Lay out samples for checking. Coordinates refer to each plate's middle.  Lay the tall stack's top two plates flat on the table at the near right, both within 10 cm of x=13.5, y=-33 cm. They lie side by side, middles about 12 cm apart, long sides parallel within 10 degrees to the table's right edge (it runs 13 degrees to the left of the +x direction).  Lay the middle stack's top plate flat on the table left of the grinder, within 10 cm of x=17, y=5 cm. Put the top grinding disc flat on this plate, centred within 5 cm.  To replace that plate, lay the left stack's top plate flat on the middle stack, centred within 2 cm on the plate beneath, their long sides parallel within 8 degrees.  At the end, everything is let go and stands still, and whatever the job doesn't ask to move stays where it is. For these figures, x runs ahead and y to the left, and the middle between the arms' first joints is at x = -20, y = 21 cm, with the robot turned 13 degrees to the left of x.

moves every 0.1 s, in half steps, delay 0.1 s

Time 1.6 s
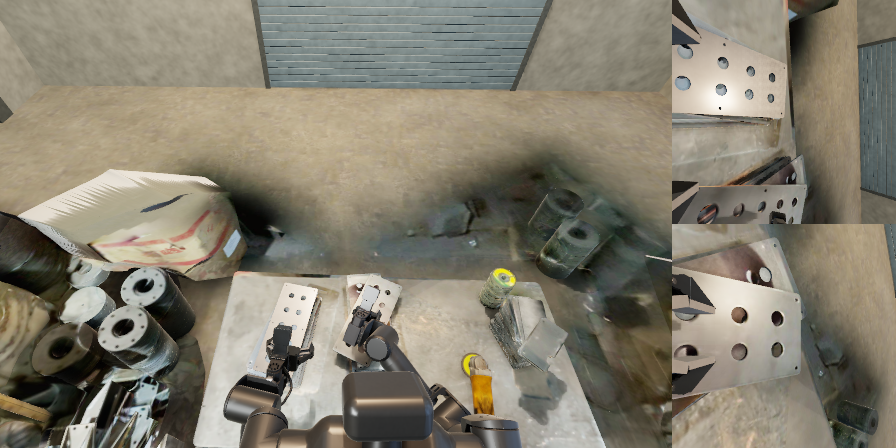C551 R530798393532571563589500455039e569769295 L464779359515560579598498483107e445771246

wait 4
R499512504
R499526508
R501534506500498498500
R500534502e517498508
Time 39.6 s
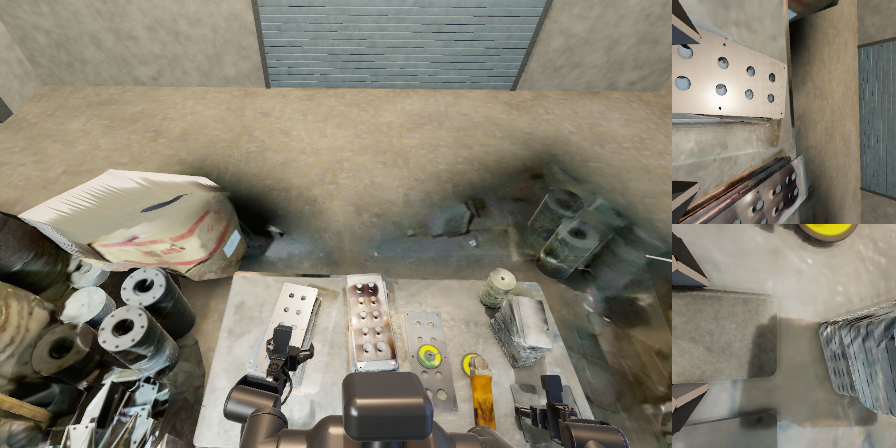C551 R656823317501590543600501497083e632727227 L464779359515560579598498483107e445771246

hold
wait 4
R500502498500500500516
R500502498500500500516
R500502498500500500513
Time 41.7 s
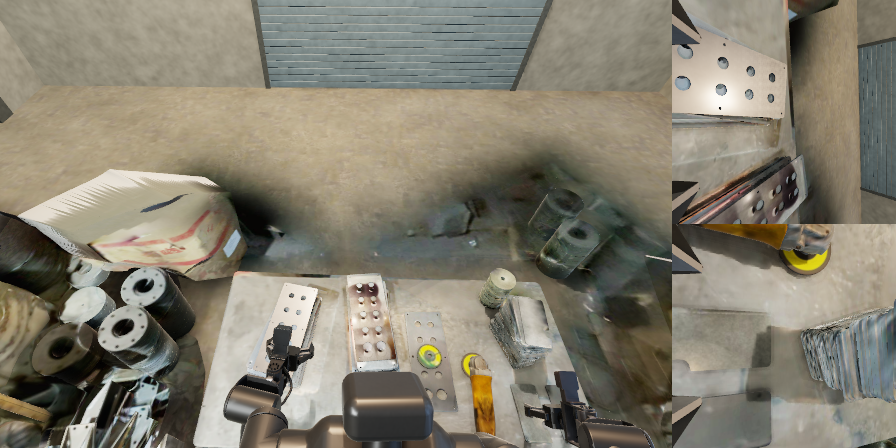C551 R655799311501591542600500497104e629718218 L464779359515560579598498483107e445771246

R501474492
R499486496
R500494498
hold
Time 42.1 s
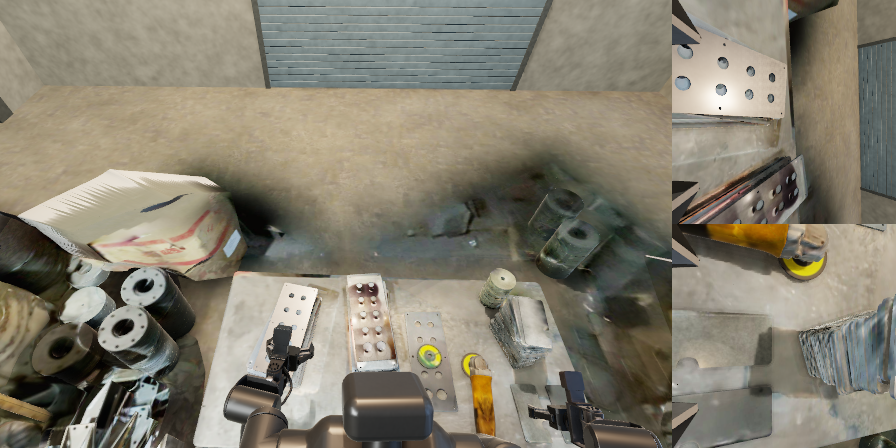C551 R655796310501591542600500497106e628716217 L464779359515560579598498483107e445771246

hold
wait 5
L495510511498500500460
L489520524496502501460
L478540547492502503460
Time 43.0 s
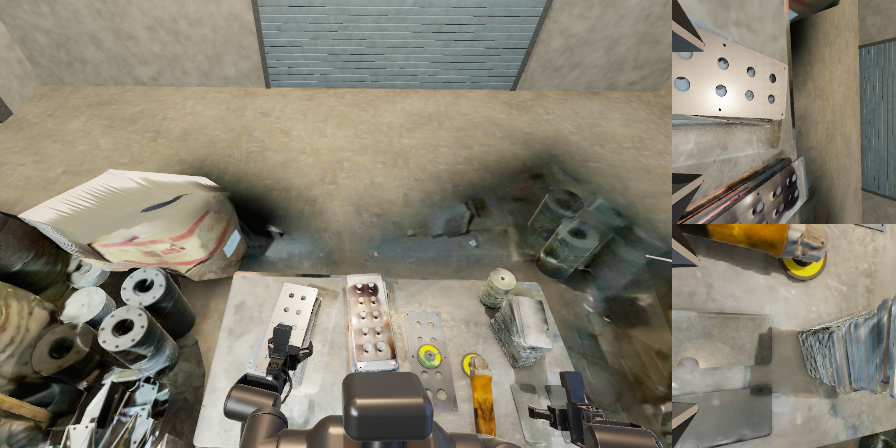C551 R655795310501591542600500497106e628716216 L463780360515560578598498483089e444772248

L469556567490502503460
L466562577488504504472e443496574
L464564579489504506484e440490577
L465554567491502505500
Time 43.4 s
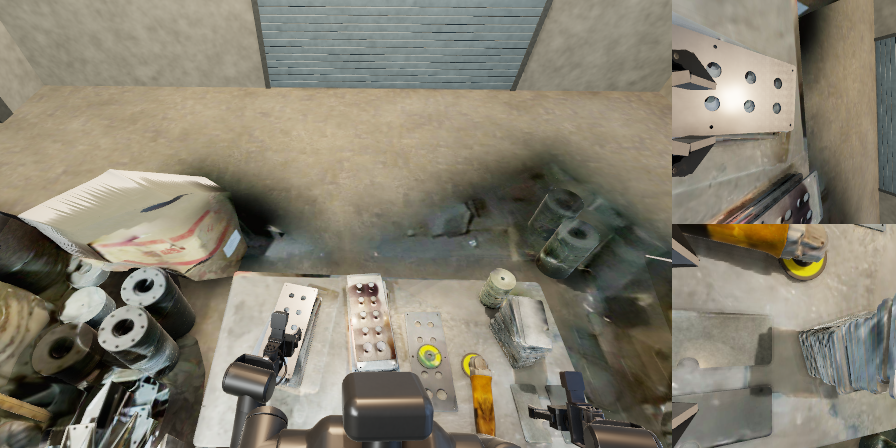C551 R655795310501591542600500497106e628716216 L458792373516566573598499480041e437772260

L477546554492502503500
L485530538494502503500
L489520526
L496508513
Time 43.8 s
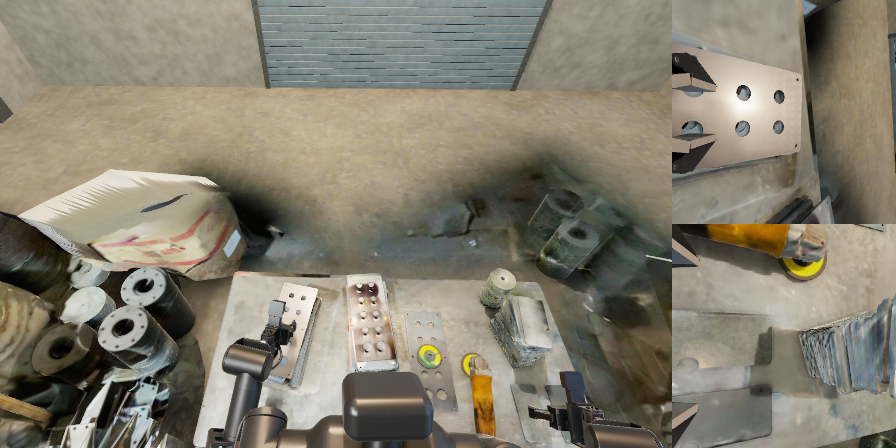C551 R655795310501591542600500497106e628716216 L453800384515570569598500479039e431771270

L499502504
Le490496503
hold
hold
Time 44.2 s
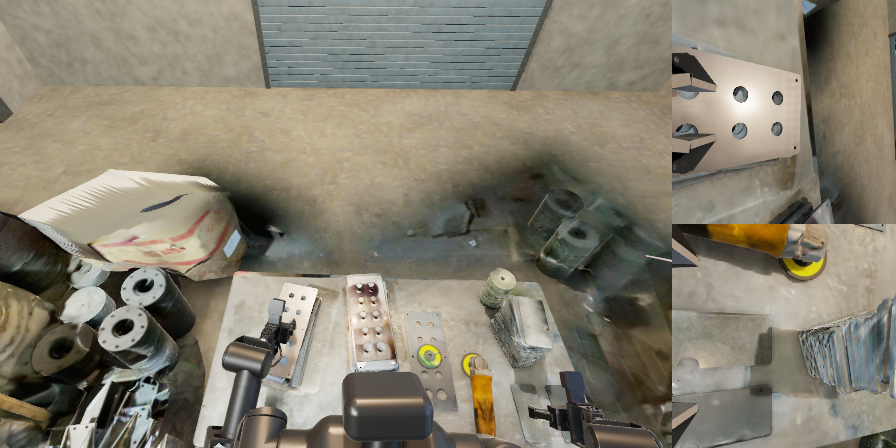C551 R655795310501591542600500497106e628716216 L453800384515570569598500479039e430770271

hold
hold
hold
hold
hold
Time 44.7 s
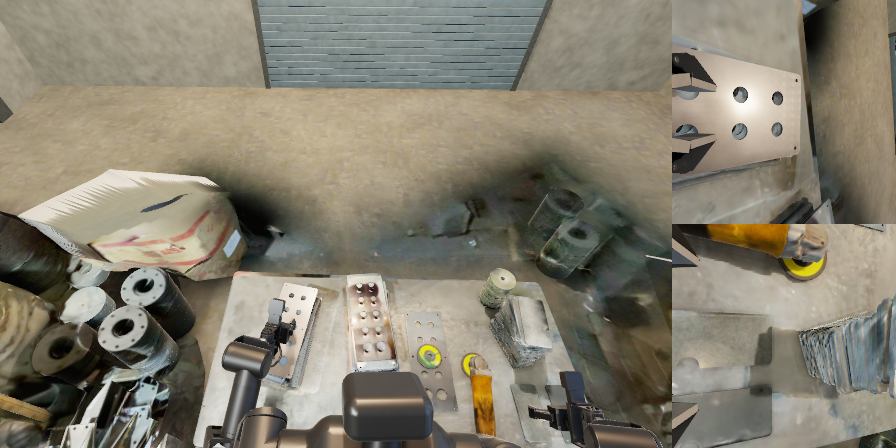C551 R655795310501591542600500497106e628716216 L453800384515570569598500479039e430770271

hold
L501514504
L501526508500502500500
L500534502
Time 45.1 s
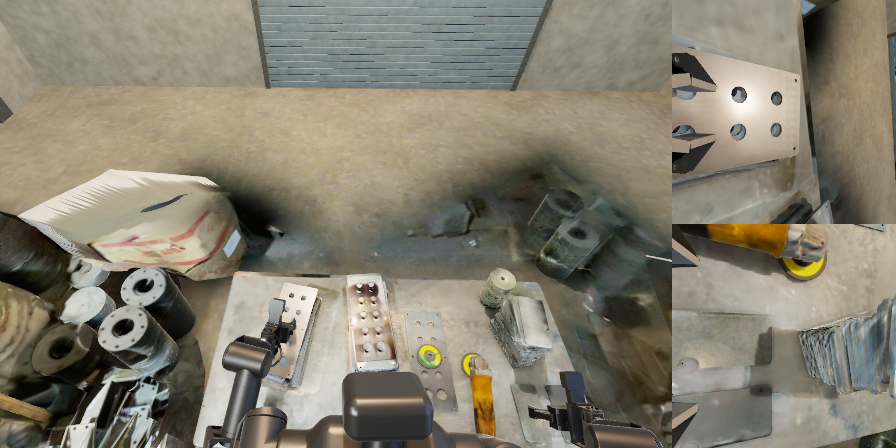C551 R655795310501591542600500497106e628716216 L453803385515570570598500478039e430770271

L500536498
L501530496
L499522496
L500510498
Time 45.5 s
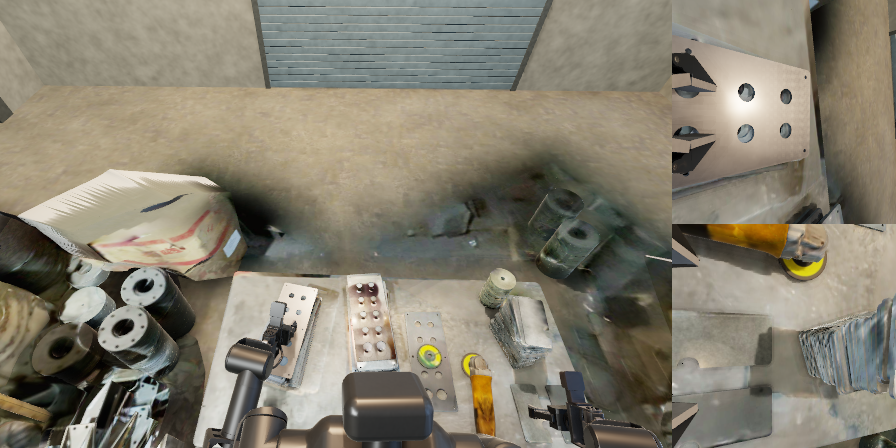C551 R655795310501591542600500497106e628716216 L453807385515570570598500478039e429770270

L500506498
hold
hold
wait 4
L500502500498502500461
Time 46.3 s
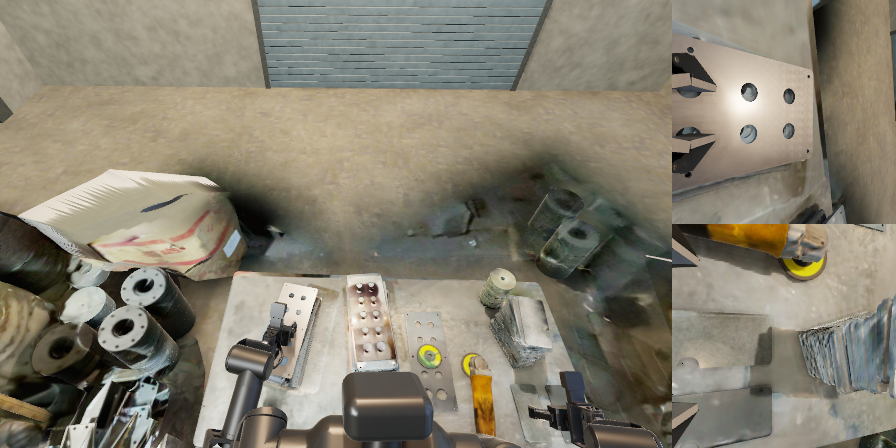C551 R655795310501591542600500497106e628716216 L453809385515570569598500478039e429770269

L500500500500502500461
L500500500500500500474
L500500500500500500476
L500500500500500500476
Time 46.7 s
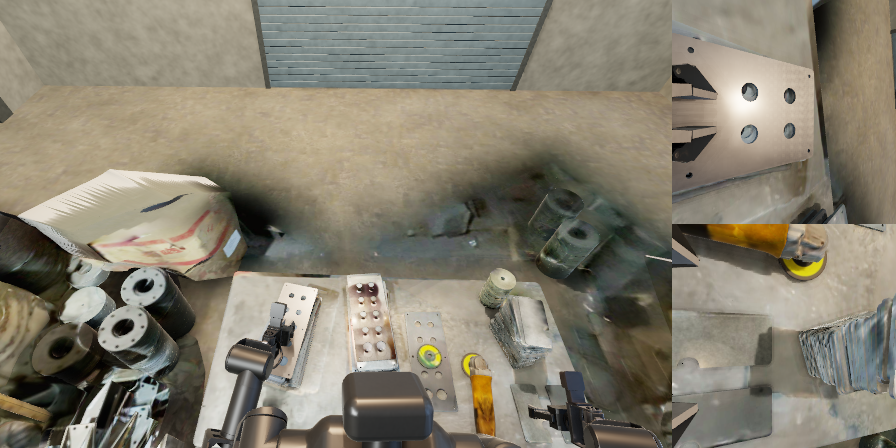C551 R655795310501591542600500497106e628716216 L453809385516571569597500477025e429769270

L500500500500500500476
L500494500
L500486500
L500470500
L501454506
L500448514506500499490
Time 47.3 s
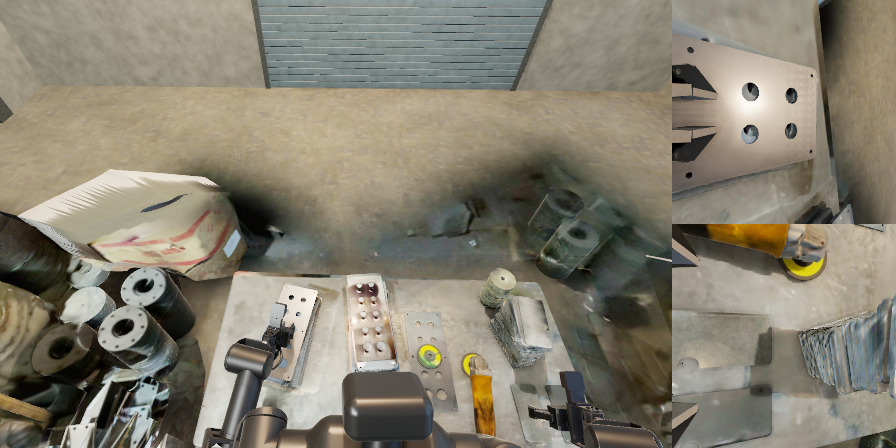C551 R655795310501591542600500497106e628716216 L453808383516573566597500477025e429770270

L499444520510500499490
L498458518508498499490
L500470516508498499490
L500474516508500499490
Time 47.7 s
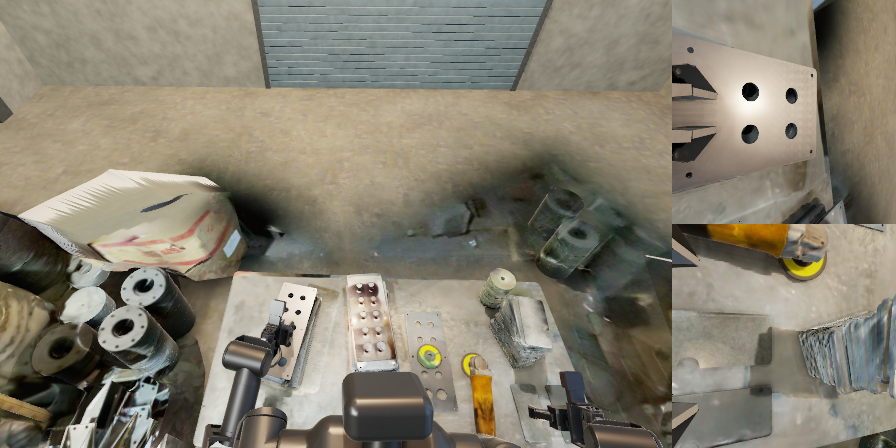C551 R655795310501591542600500497106e628716216 L453804383515573566597500478025e429770272

L500474516508500499490
L500474514508500499490
L500474514508500499490
L500480512506500499490
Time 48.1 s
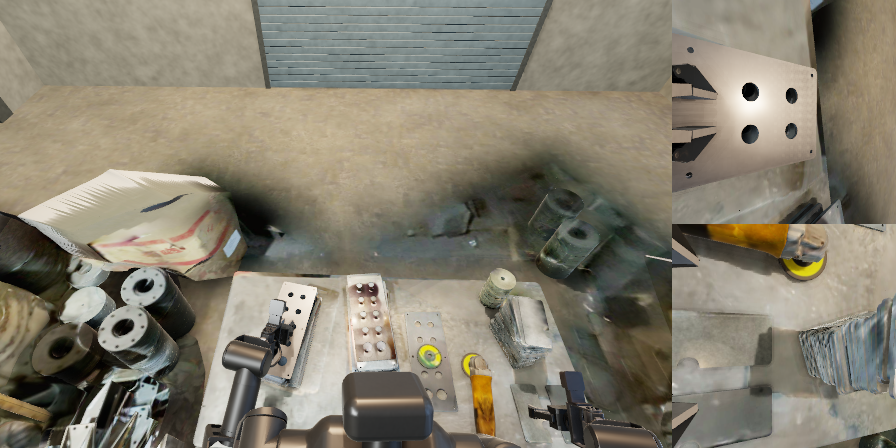C551 R655795310501591542600500497106e628716216 L453803384516572567597500478025e429770272

L499490506
L501494504
L500496502
hold
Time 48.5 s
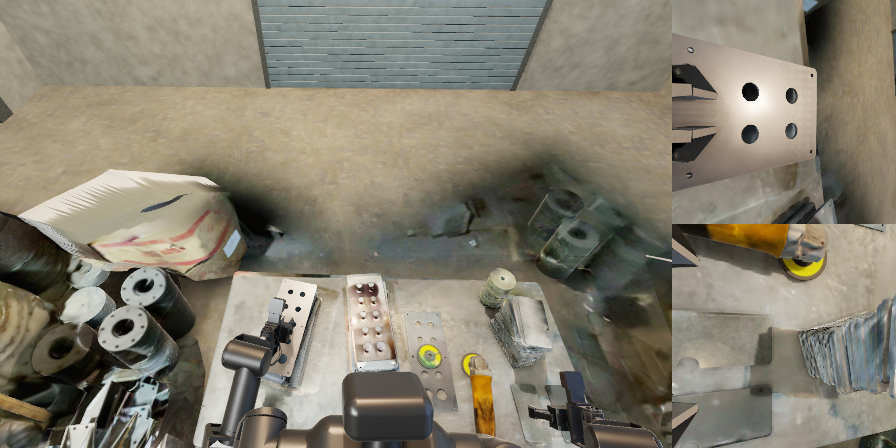C551 R655795310501591542600500497106e628716216 L453801385516571568597500478025e429770272

hold
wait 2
L512500502
L527500504500498500490
L553500507500494500490
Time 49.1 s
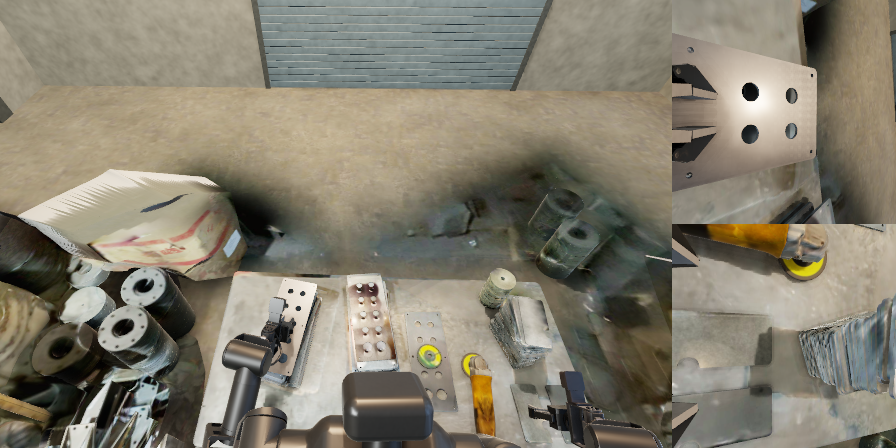C551 R655795310501591542600500497106e628716216 L455801386515571569598500479025e433771273

L570502509498494500490
L597500513498492498490
L611498515500490498490
L625498516497490496490e587512535
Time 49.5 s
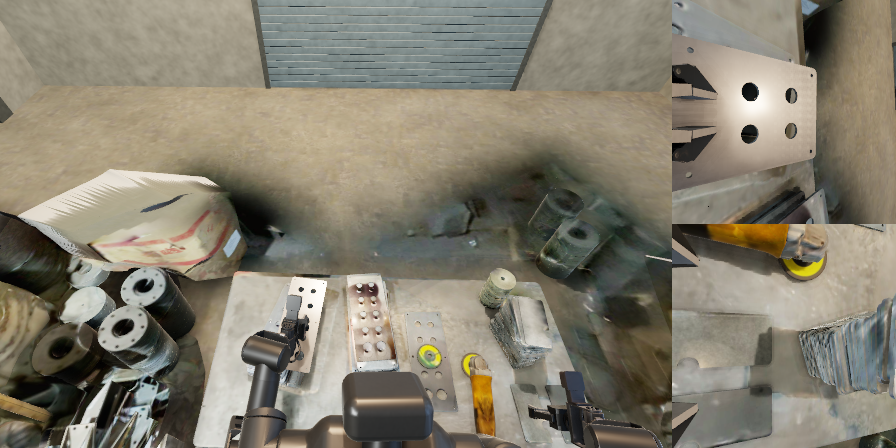C551 R655795310501591542600500497106e628716216 L468801388509571570599501486025e444774277

L631500515497490496490e583504535
L630500519498490498490
L632498519498492498490
L635498516498492498490
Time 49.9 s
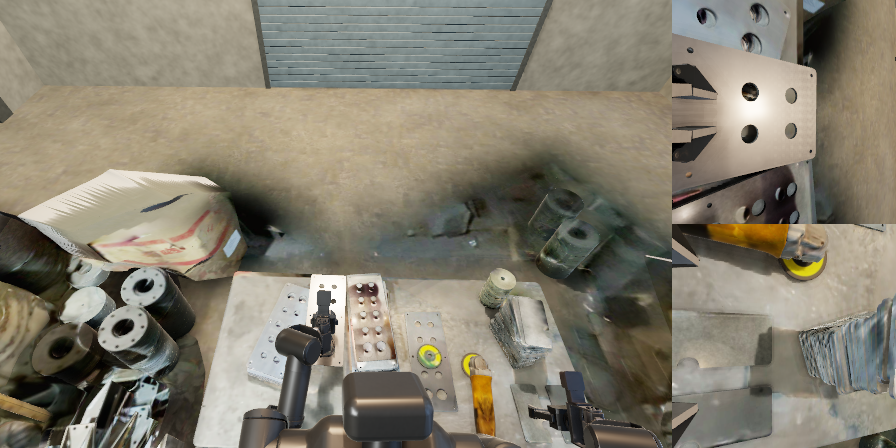C551 R655795310501591542600500497106e628716216 L495800392503572569600500497025e462775285

L629500515498492500490
L619502512498492500490
L612502511498494500490
L594508510498496502490e511472565
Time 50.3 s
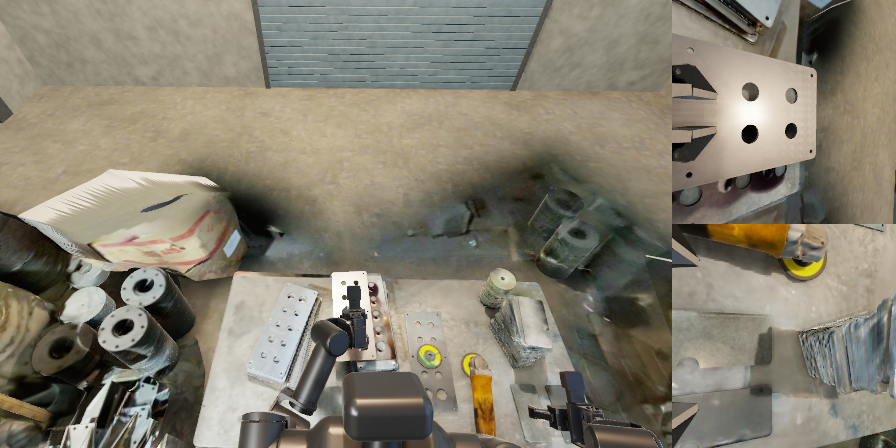C551 R655795310501591542600500497106e628716216 L515800395498573569600498505025e466772295

L582514507499498504490
L549526506
L531532502
L516528498e492492517
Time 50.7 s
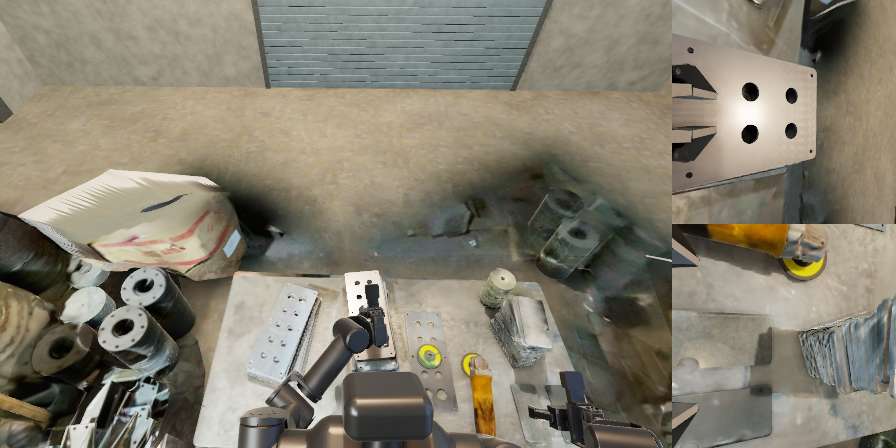C551 R655795310501591542600500497106e628716216 L527804397495573568600498508025e468767304

L508520497e484492518
L504510499
L503508496
L505508493
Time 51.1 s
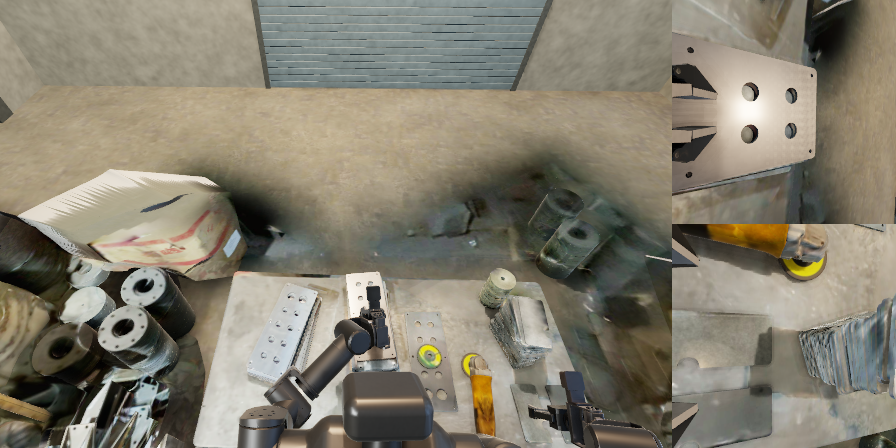C551 R655795310501591542600500497106e628716216 L528806398495573568600499508025e466766306

L505508493
L505508493
L503508494
L503508494
L503508494
L503506496
L501506496
L499506496
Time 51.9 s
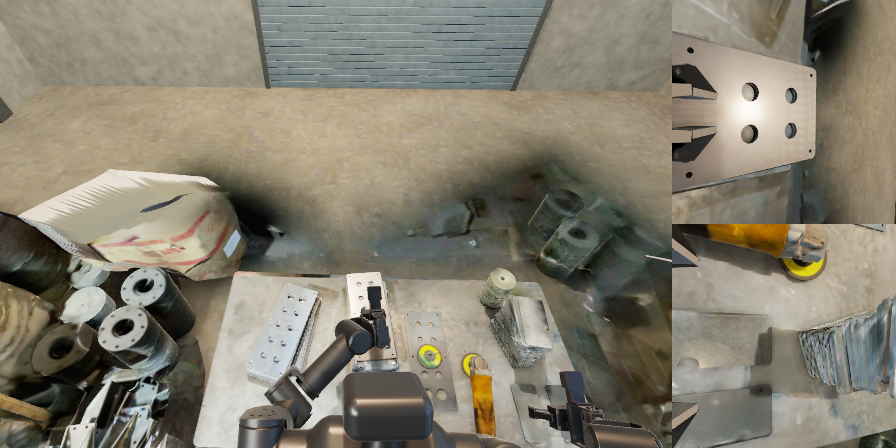C551 R655795310501591542600500497106e628716216 L529806398495573569600499508025e467766306

L499506496
L499506496500500500514
L499504496500500500514
L499504496498500500512
L497498504
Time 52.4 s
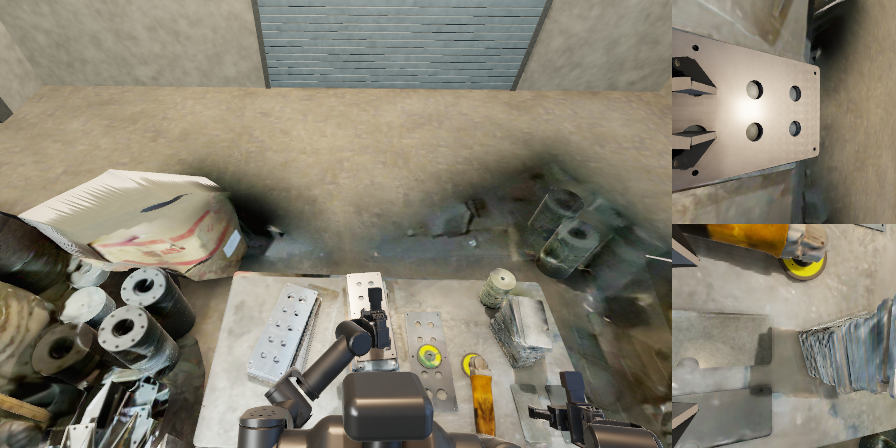C551 R655795310501591542600500497106e628716216 L529807397496573568600499507035e467766306

L497498504
L498498502
hold
L498482502
L498466502
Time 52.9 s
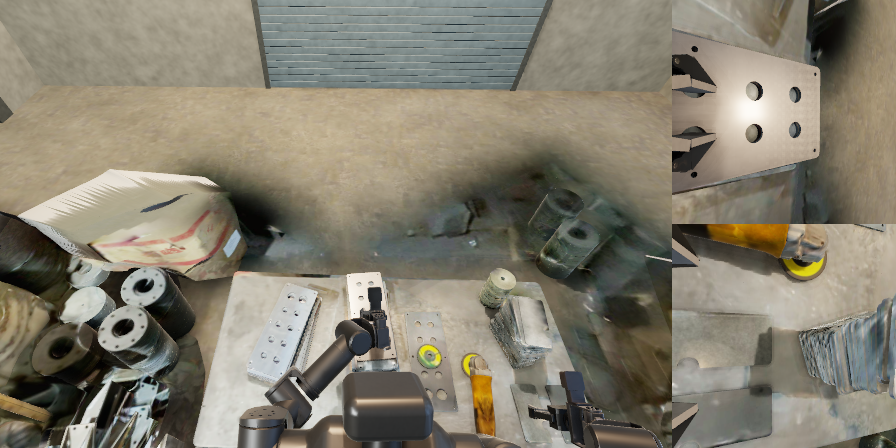C551 R655795310501591542600500497106e628716216 L529807397495573568600500508037e466766307

L483436490
L465416478e453496508
L437424468e429502497
L420436460
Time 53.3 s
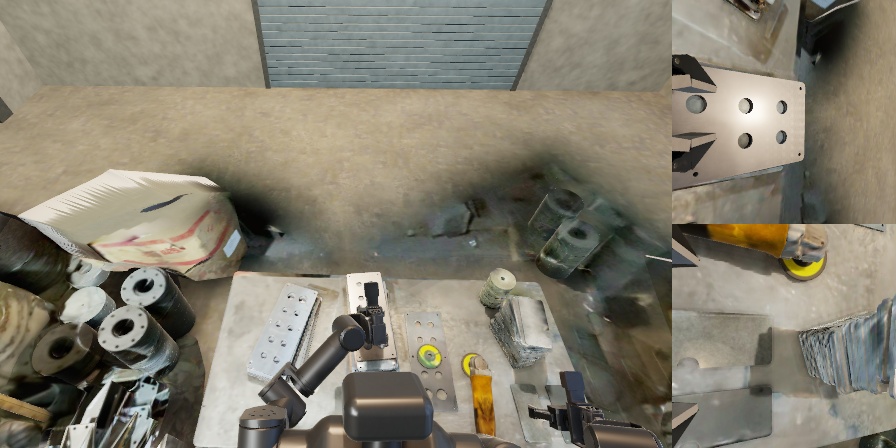C551 R655795310501591542600500497106e628716216 L522792393495573568600500508037e459766306

L426454457502500500540
L439464466502500500540
L460478475500500500540
L472486484500500500539
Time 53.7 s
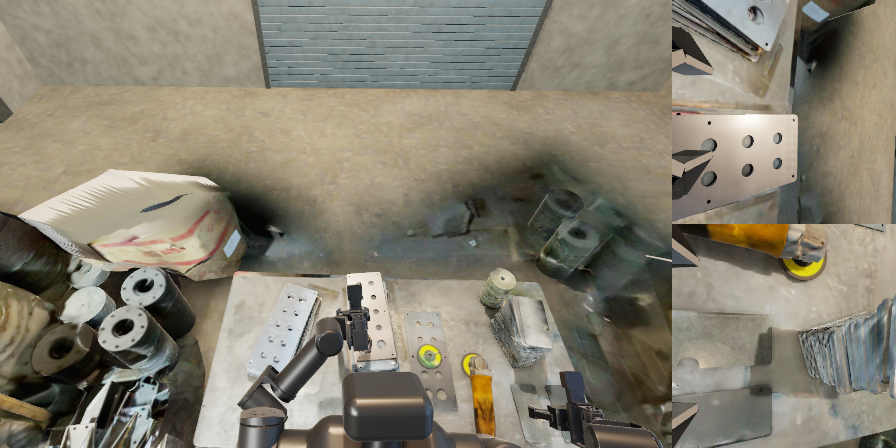C551 R655795310501591542600500497106e628716216 L510785386495573568600500508073e449767303

L487494492500500500528e485500496
L494500499500500500515
hold
hold
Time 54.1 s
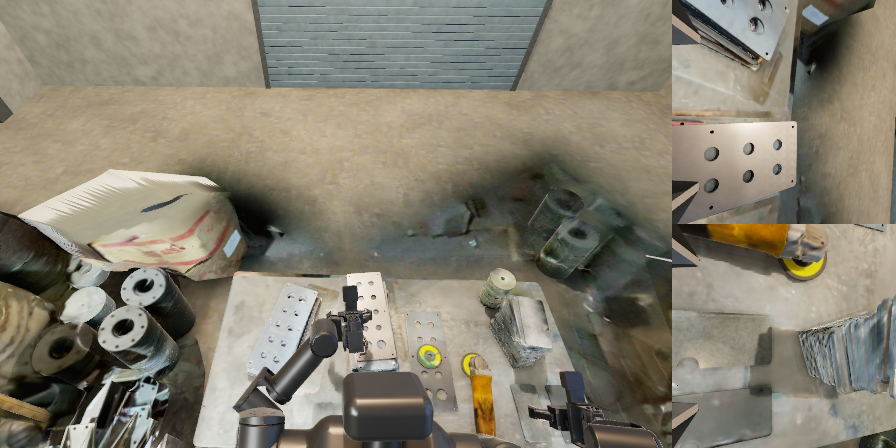C551 R655795310501591542600500497106e628716216 L508783385495573568600499508107e447767302

hold
hold
hold
hold
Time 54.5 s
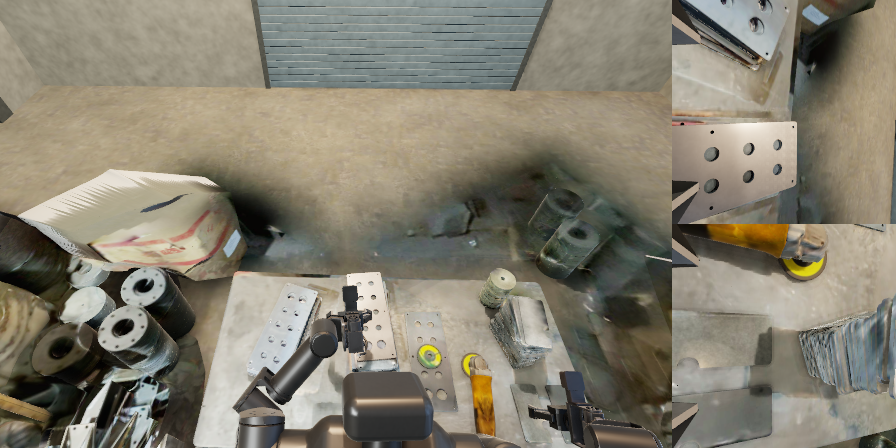C551 R655795310501591542600500497106e628716216 L508783385495573568600499508107e447767302

hold
hold
hold
hold
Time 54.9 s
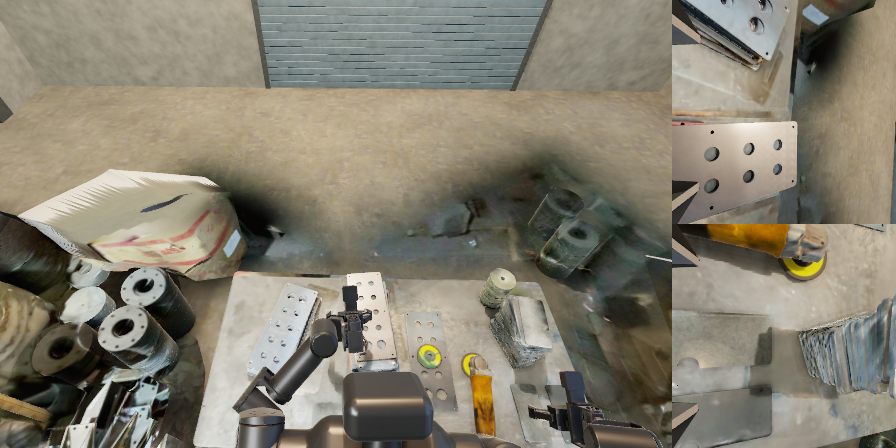C551 R655795310501591542600500497106e628716216 L508783385495573568600499507107e447767302

hold
hold
hold
hold
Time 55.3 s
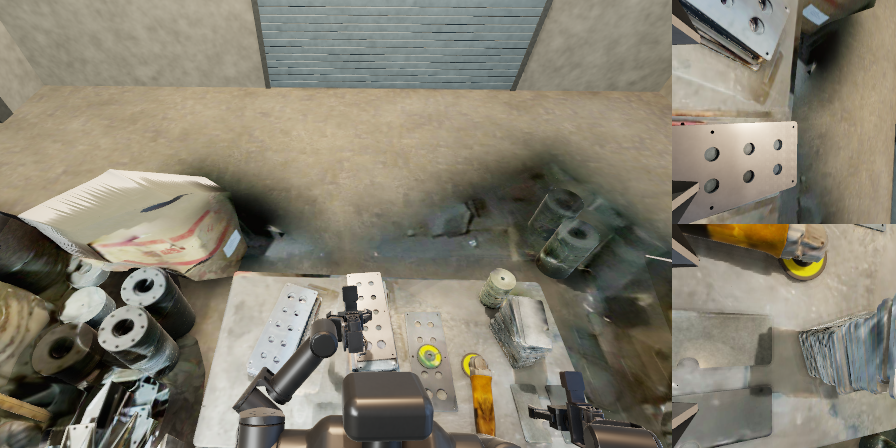C551 R655795310501591542600500497106e628716216 L508783385495573568600499507107e447767302

done
